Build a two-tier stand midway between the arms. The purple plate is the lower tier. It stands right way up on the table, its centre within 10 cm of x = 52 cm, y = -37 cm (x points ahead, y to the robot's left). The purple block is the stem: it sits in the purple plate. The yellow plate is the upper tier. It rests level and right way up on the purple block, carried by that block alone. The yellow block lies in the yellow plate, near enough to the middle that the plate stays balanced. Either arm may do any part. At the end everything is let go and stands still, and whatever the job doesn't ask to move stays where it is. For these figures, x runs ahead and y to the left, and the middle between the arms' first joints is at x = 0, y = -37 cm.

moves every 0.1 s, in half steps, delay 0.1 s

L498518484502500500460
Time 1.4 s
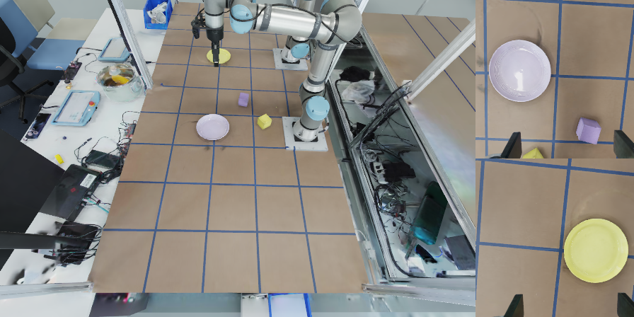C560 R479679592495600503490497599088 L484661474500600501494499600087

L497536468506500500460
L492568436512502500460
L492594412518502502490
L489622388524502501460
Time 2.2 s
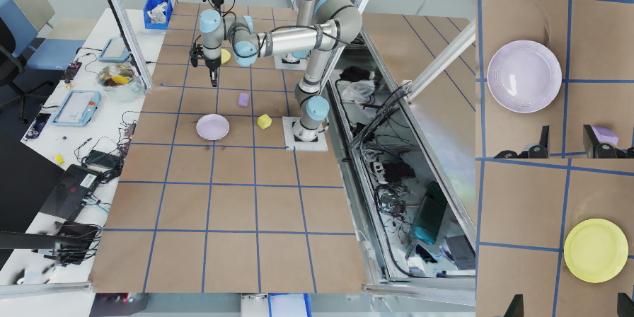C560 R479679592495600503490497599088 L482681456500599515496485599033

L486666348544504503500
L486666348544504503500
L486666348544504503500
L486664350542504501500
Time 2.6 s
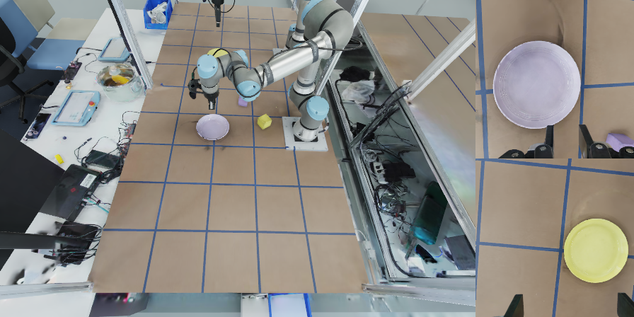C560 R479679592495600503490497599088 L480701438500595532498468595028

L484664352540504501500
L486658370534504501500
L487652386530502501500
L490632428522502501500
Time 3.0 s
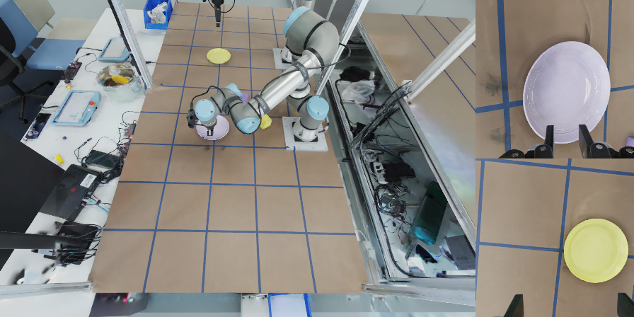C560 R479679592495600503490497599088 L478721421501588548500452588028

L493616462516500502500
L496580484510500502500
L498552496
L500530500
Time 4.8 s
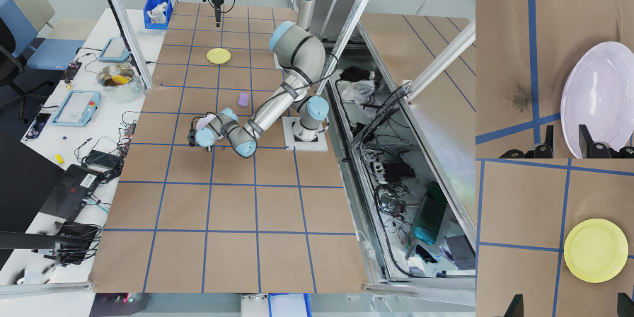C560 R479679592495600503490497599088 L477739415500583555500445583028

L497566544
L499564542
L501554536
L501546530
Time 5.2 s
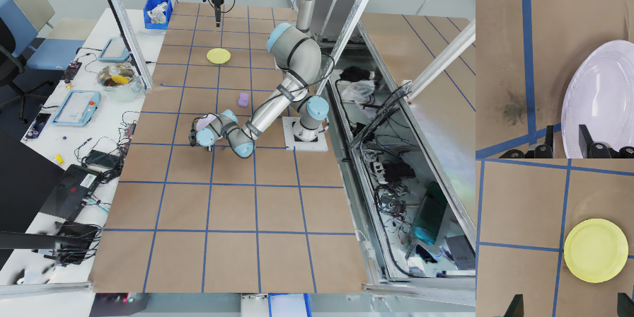C560 R479679592495600503490497599088 L476746420500584555500445584028

L501534520500500500472
L500524512500500500472
L500516504500500500472
L500512500
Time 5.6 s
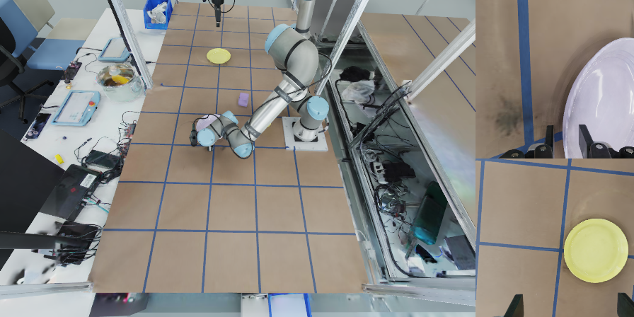C560 R479679592495600503490497599088 L476750422500584555500445584021

L500508500500500500486
L502508500500500500495
L502506500500500500495
L502506500500500500495
L502506502
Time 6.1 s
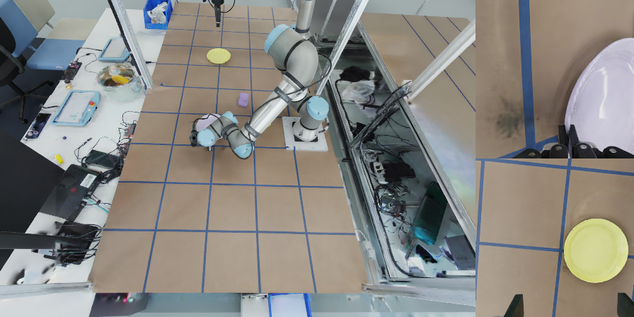C560 R479679592495600503490497599088 L476750422500584555500445584005

L502506502
L502506502
L502504502
L502504502
L502504502
L502504502
L502504502
L502504502
L502484502
L502464502
L507444538
L508426572
L511432622
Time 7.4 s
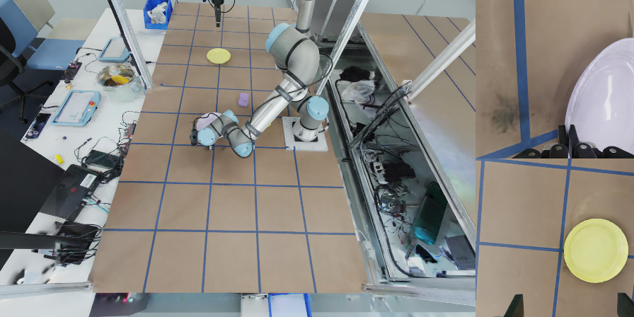C560 R479679592495600503490497599088 L477748423500584555500445584005

L518442664
L523460693
L526472711
L526480719
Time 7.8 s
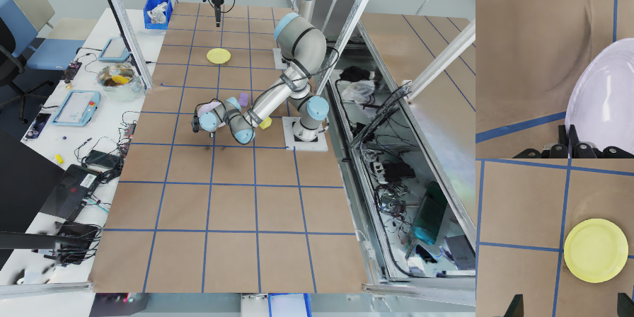C560 R479679592495600503490497599088 L479741441500584555500445584005

L528486723
L528488725
L528490725
L528494717
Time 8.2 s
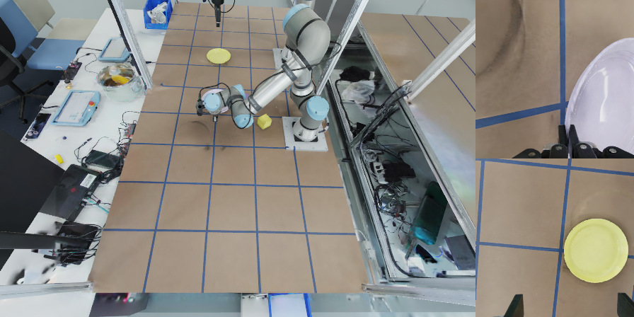C560 R479679592495600503490497599088 L482739467500584555500445584005

L526496709
L525506691
L523514675
L520532650
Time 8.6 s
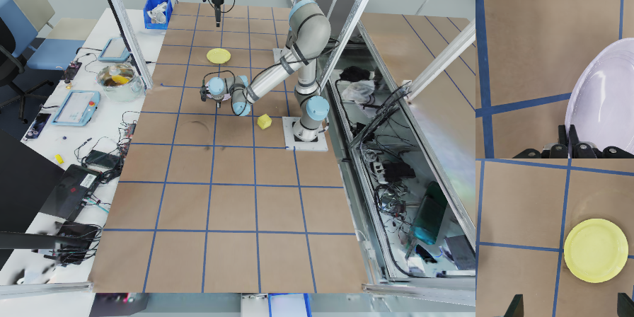C560 R479679592495600503490497599088 L485739492500584554500446584005

L517546628
L512558592
L508564562
L505560536
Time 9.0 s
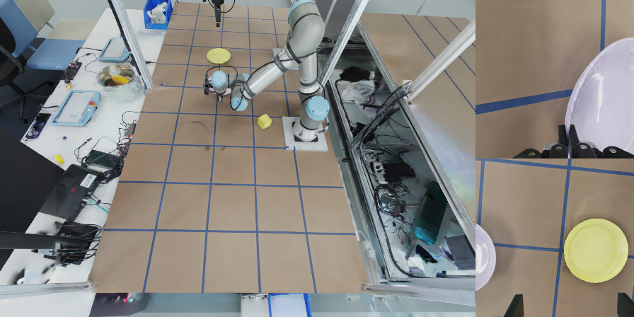C560 R479679592495600503490497599088 L487743508500584555500445584005

L503552520
L502536512500500500523
L500520510500500500523
L500510506500500500523
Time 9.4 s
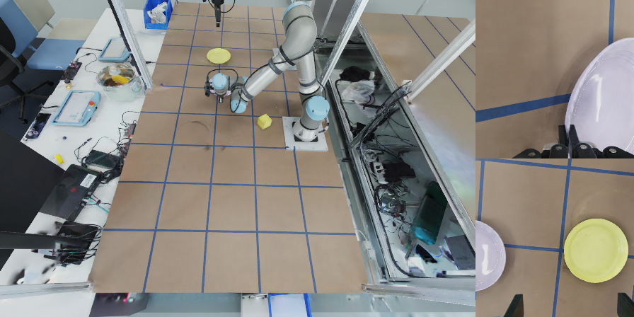C560 R479679592495600503490497599088 L487750511500584555500445584005

L500504504500500500523
L500502502500500500512
hold
hold
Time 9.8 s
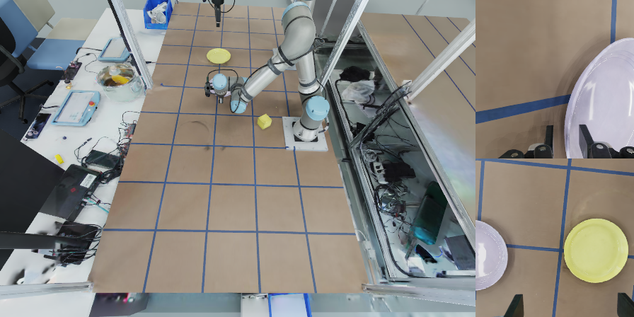C560 R479679592495600503490497599088 L487751512500584555500445584028

L500482490
L499464478
L523434463492504500540
L545410453484508502540
L585398454462514505540
L619394457442520506540
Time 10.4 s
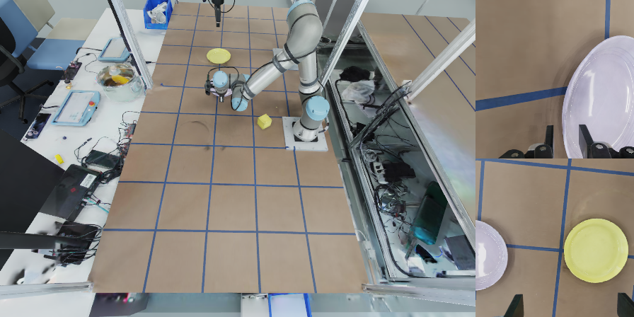C560 R479679592495600503490497599088 L489744508501585552501448585035

L647398466428526508540
L663404472418530508531
L661422476424528510519
L654436480430524510520
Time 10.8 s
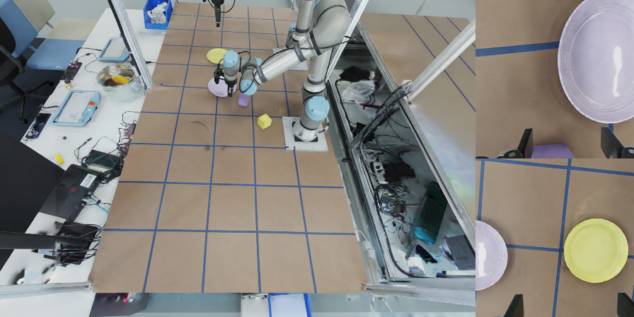C560 R479679592495600503490497599088 L506733504502596527511473596073

L620472483450518507509
L588504488464512505500
L554516493480508503500
L530516495488504502500
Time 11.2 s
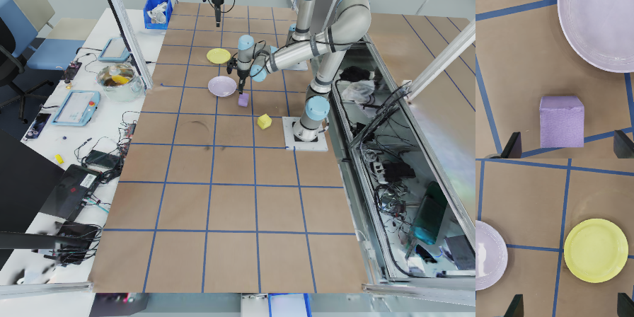C560 R479679592495600503490497599088 L521728503501600504520496598087

L514510498494502502500
L506504498
hold
hold
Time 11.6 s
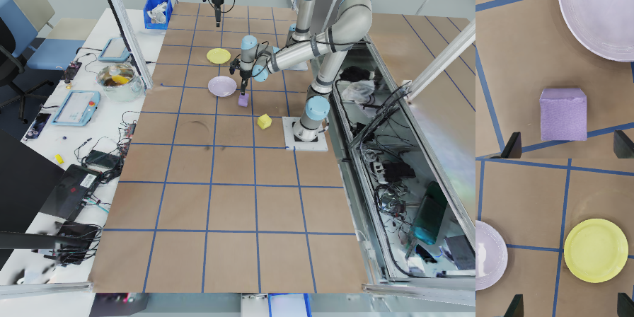C560 R479679592495600503490497599088 L524730502500600500521500598087

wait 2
L500526500
L502556500
L502584500
L502604500
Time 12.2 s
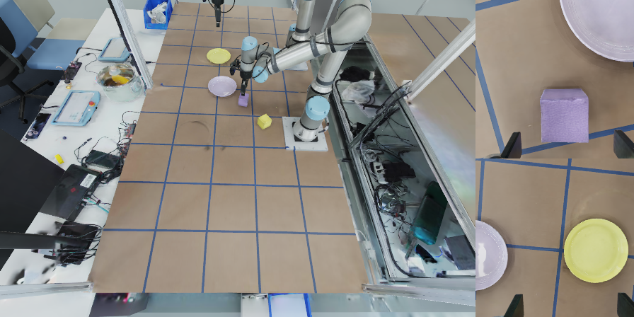C560 R479679592495600503490497599088 L524732502499600500521500598087

L502600500500500498460
L502590500500500498460
L502564500500500498460
L500540500
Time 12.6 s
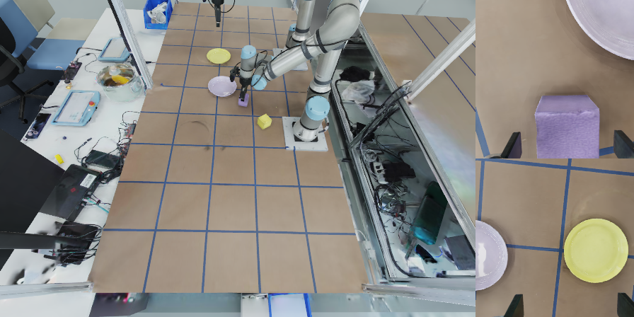C560 R479679592495600503490497599088 L524744502500600500521500598080

L500522500500500500460
L500510500500500500460
L500506500500500500460
L500504500500500500460
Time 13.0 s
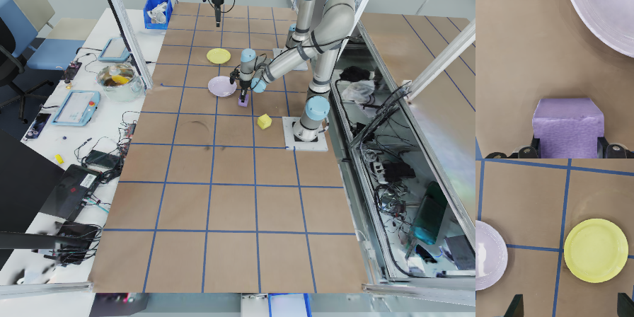C560 R479679592495600503490497599088 L524747502500600500521500598049

L500502500500500498460
hold
L500480500
L500456500
L475430523
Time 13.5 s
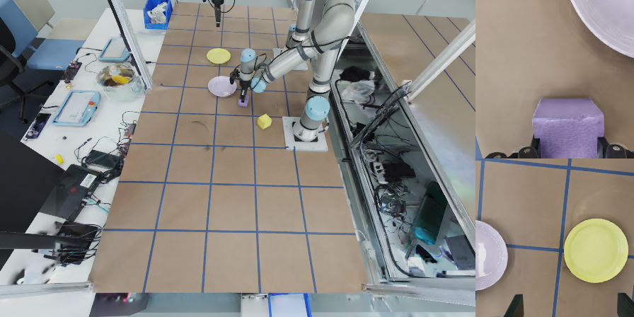C560 R479679592495600503490497599088 L524747502500600500521500598049

L447408545
L408416581
L375428609
L353452628
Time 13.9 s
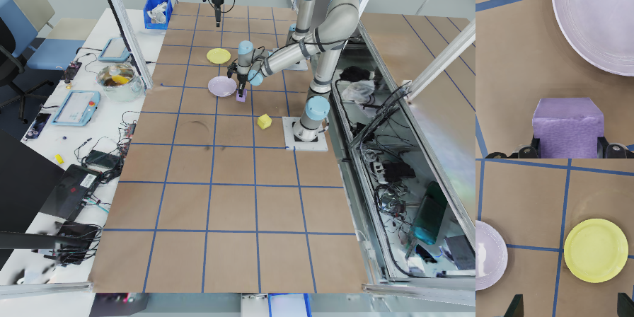C560 R479679592495600503490497599088 L518737507500600500521500598049

L342470640
L348490634
L357502628
L389522601
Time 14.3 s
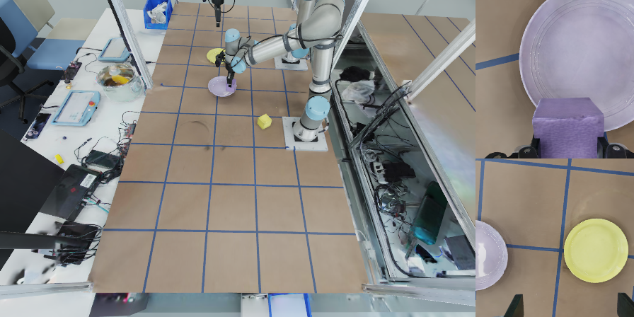C560 R479679592495600503490497599088 L500733522500600500521500598049

L416538576
L447534547
L469528529
L482518514
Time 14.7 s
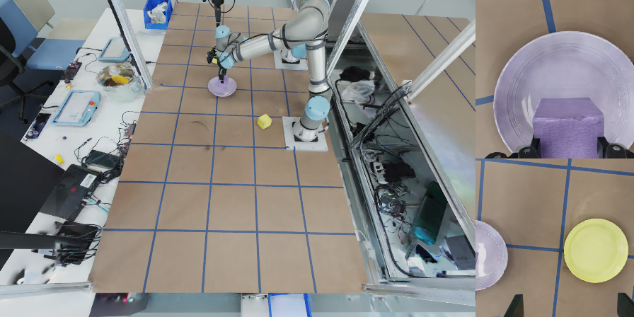C560 R479679592495600503490497599088 L489736532500600500521500598049

L490510508
L496506504
L498504502
hold
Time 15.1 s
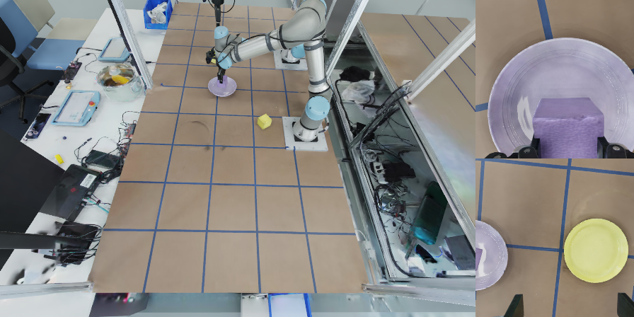C560 R479679592495600503490497599088 L488737533500600500521500598049

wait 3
L500516502
L500534504
L500544502
L502552502
L502548500
